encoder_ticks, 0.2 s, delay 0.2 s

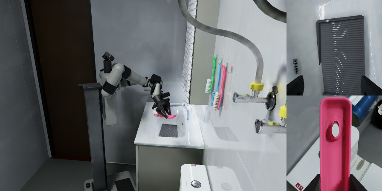R joints -57 -26 89 -132 -92 61 -47, 257 -573 329, 22 -75 -63, -98 -17 -14, 26. L joints -19 46 -27 -129 -20 4 -77, 465 22 161, 5 -55 -83, -76 52 -38, 54. Torso joints 686. Base. Camera -242 -1556 851, 31 89 -34, 94 -33 0
1398,1751,3063,543,999,2737,1508,26,1834,2577,1743,580,1826,2093,1171,54,686,0,0,2048

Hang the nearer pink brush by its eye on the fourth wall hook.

1398,1751,3064,543,999,2737,1508,0,1834,2577,1743,580,1826,2093,1171,55,686,-6,-19,2026
